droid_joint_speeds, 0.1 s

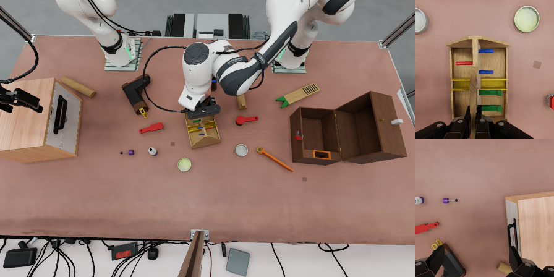R joints -5 4 5 -93 -3 95 -1, 577 -540 424, -2 -4 -100, 2 -100 4, 88. L joints -28 35 -26 -86 16 117 -72, 457 -6 197, 0 -1 -100, 25 -97 1, 9. Camera 836 32 936, -32 -1 -95, -2 100 0

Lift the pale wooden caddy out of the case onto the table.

[0.00, 0.00, 0.00, 0.00, 0.00, 0.00, 0.00, 0.00, -0.01, 0.00, 0.01, 0.01, 0.01, -0.01, -0.01, 0.63]
